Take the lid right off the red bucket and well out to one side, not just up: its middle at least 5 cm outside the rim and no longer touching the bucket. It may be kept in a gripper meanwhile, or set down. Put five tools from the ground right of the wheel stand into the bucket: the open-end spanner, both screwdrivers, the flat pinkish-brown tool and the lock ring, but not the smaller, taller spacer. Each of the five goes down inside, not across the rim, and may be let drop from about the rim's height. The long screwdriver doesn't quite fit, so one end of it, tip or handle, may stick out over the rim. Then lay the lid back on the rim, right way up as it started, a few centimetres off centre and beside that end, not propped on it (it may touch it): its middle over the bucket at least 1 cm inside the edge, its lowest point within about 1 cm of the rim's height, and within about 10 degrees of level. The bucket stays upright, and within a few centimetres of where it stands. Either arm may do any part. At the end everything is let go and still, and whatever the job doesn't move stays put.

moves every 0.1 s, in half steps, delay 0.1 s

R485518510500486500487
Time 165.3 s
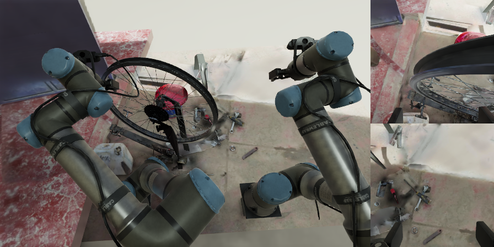C559 R592661402500588547600499502087 L413662389499588548600498506088

R472536519499470503487
R447570539502444506487
R432588549505430507500
R420606557512418506500
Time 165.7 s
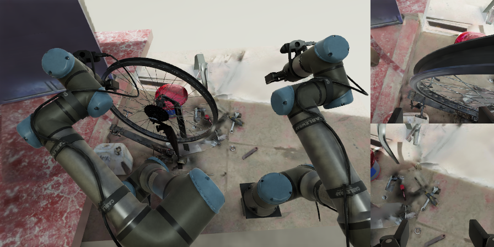C559 R586669406487588547597501525074 L413662389499588548600498506088

R419606558517416507500
R419608558527416511500
R417606560530420511500
R419606558538424513500
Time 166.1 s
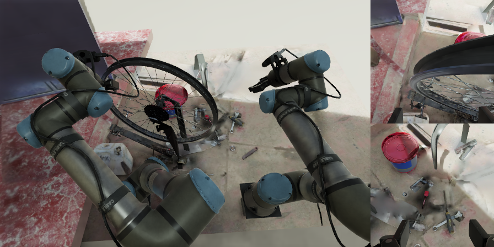C559 R571688417458580543571499571074 L413662389499588548600498506088

R418606561542426512500
R427598553543434514500
R434588548542444512500
R454562532531462510500
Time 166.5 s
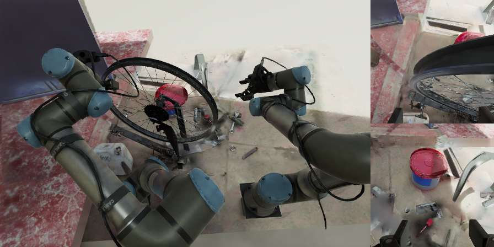C559 R556707428434565537534481592074 L413662389499588548600498506088

R465546524523474506500
R485520510511488502500
R495508506506496501500
hold
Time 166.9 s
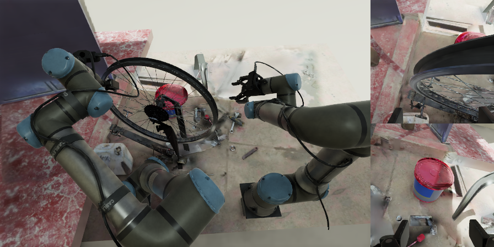C559 R551714432426558535520470593074 L413662389499588548600498506088

hold
hold
hold
R479522512514490500482
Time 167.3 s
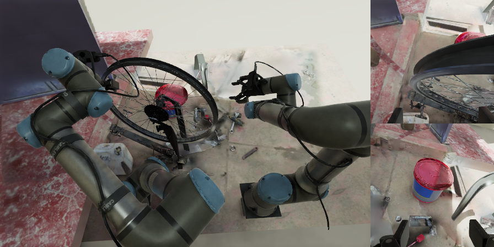C559 R551714432426558535520469593074 L413662389499588548600498506088

R460544523530482498482
R428576540553472495482
R414592547564468495500
R401604554573468493500
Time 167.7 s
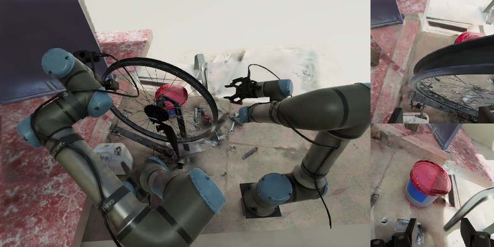C559 R542723437423550538509449585056 L413662389499588548600498506088

R402602555573470493500
R396602557575472492500
R396602560575474492500
R389600562571478494500
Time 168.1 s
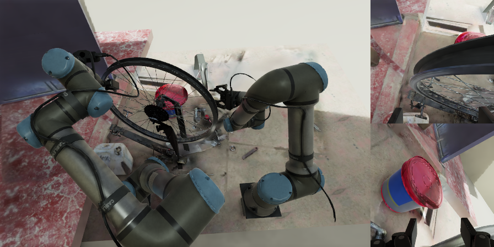C559 R524741447417534543492415552056 L413662389499588548600498506088

R388596563568482497500
R390578559556484500500
R395564556543488502500
R416538544523494501500
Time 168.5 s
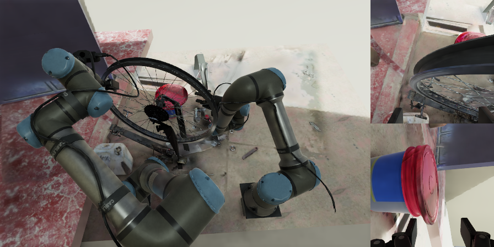C559 R504757458412517544487402513056 L413662389499588548600498506088

R429524534510498500500
R447510525
R448510524
R470506513
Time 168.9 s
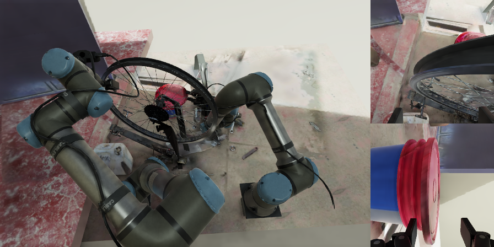C559 R493761464411514543488401506056 L413662389499588548600498506088

R485504506
hold
hold
R499502498500500500460
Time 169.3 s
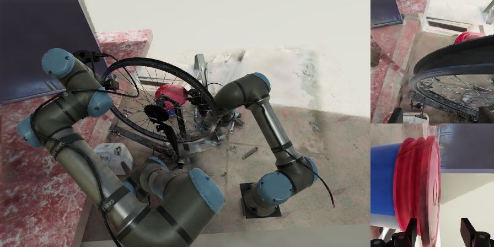C559 R489762466411514543488401506056 L413662389499588548600498506088

R499502498500500500460
R500500500500500500460
R498500501500500500460
R498502501500500500477
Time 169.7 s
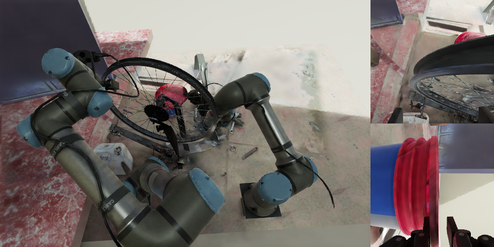C559 R489762466411514543488401506020 L413662389499588548600498506088

R500500500500500500483
R500500500500500500490
R500500500500500500490
R506486498500500500490
R513472494
R519462492
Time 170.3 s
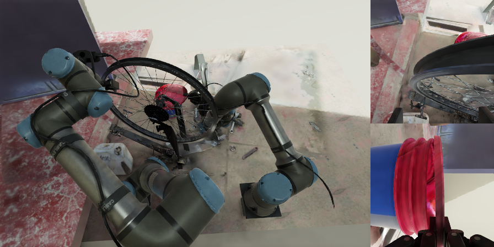C559 R489762466411514543488401506010 L413662389499588548600498506088

R517462493
R511476498
R504488499
hold
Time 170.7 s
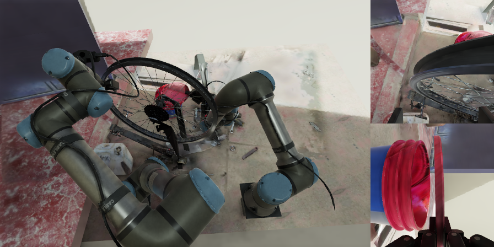C559 R492756464411514543488401506010 L413662389499588548600498506088

hold
R525486480496500498490 L522512472494510502472
R549474459491500494490 L544522448489518502472
R579460431484500491490 L574538410483532504473
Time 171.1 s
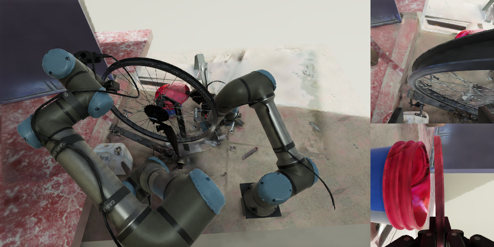C559 R494755462411515543487401508010 L415663387500589546600499502079

R587456423482500488490 L590546394481538504490
R599456407480502485490 L603554385479546505500
R600460402479502480490 L606558390478546503500
R605466391475504478490 L611562397481548501500
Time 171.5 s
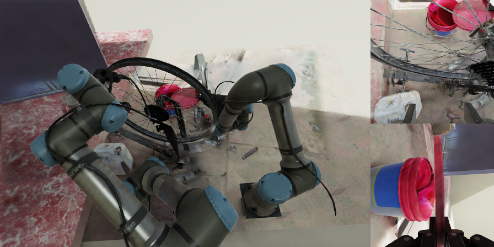C559 R508748450413525541480404518010 L429670371507593536598500482060

R604468390474504477490 L613564400484550499500
R601472382470506474490 L617570409489552495500
R598476381472504473490 L619574415492554496500
R591478379469504476490 L624580429497556492500
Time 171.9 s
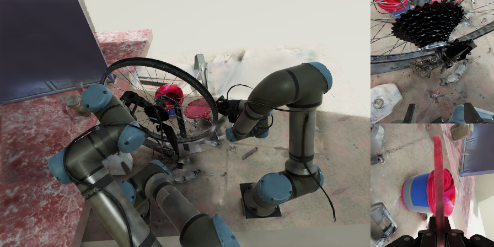C559 R529742427420548537465414536010 L452683350518596521586495448060

R586480378468506478490 L627582437502560492500
R570480383466508482490 L627586449508562487500
R561482387465508485490 L629590455511564485500
R547480395465508488490 L623588464517562483500
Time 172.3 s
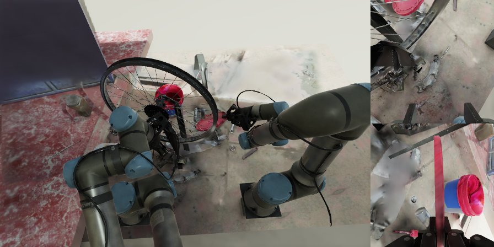C559 R544738405429565527456429555010 L475699339530594513560492420060

R539478395464508491490 L619586469520560484500
R530474392459510494490 L590568479519546485500
R524470386456514496490 L567550485514534488500
R509462372447518498490 L530524494508516494500
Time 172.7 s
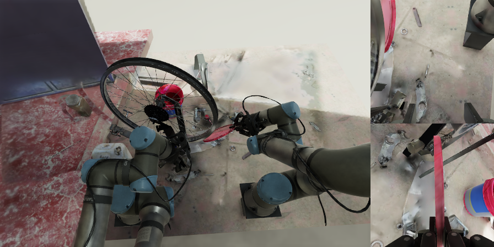C559 R551734385434574514457447573010 L495713334544589511529498404060

R499458362443522498490 L514510495503508498500
R476454356438524499490
R461454359438524499490
R434462380450520498490
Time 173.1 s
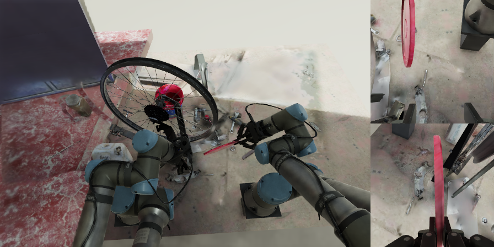C559 R551728363435576498466474590010 L498715334546588511523500403060

R425470401460516498490
R412484437480508499490
R414494460490504500490
R419502478
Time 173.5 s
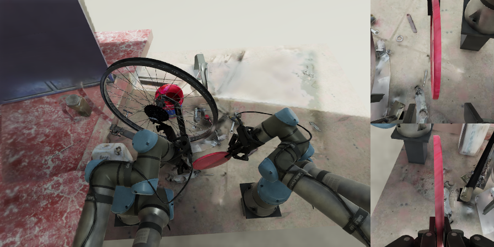C559 R536722344435574484476499597010 L498715334546588511523500403060

R429502481
R438500484
R441502485
R464502491
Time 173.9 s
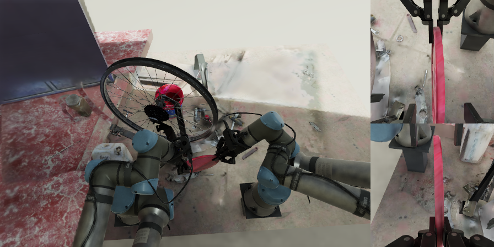C559 R524722340435574484477500597010 L498715334546588511523500403060

R485502496
hold
hold
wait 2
L500500500500500500460
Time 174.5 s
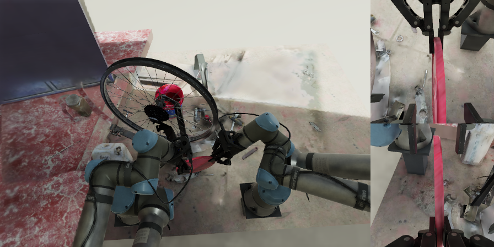C559 R520722339435574484477500597010 L498715334546588511523500403060

L501500502500500500460
L500500500500500500460
L500500500500500500460
L500500500498500501474
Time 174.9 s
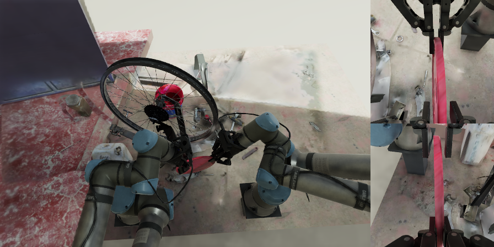C559 R520722339435574484477500597010 L498715334546588511523500403023

L500500500498500501481
L500500500500498500490
L500500500500498500490
L500502500500500500491
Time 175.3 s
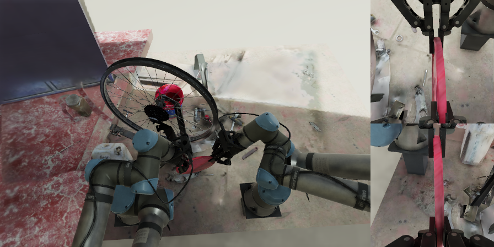C559 R520722339435574484477500597010 L498715334546588511524500403010

hold
hold
hold
hold
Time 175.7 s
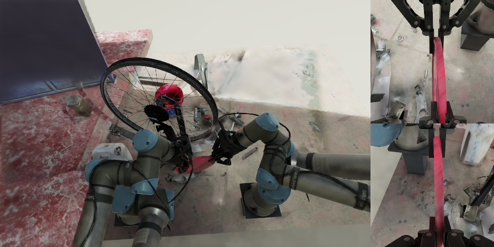C559 R520722339435574484477500597010 L498715334546588511523500403010

R503500501500500500530
R503498501500500500530
R528470505500500500530
R550442512500500500520
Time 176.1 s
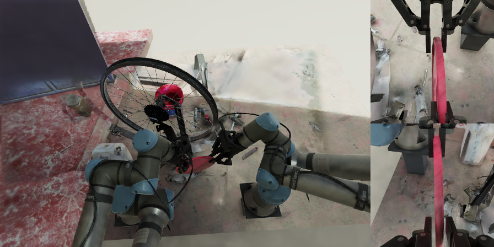C559 R520721339435575484476500597027 L498715334546588511523500403010

R584428530499502496506
R597440542498506489500
R611488566496512476500
R612532581494518467500
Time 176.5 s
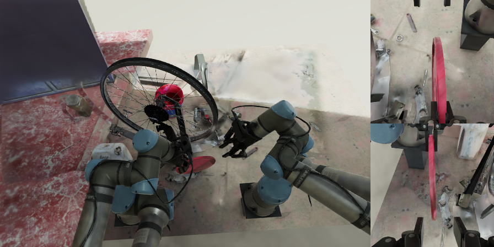C559 R535711345438577485479502598040 L498715334546588511523500403010

R604582591494522460500
R593598589494524460500
R578616585497524461500
R574622583497524461500
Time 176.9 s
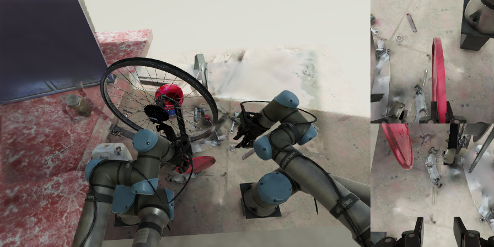C559 R553724361457589490494508599040 L498715334546588511523500403010

R566628578500524461500
R562632576499524464500
R552638571502524467500
R548640569503524469500
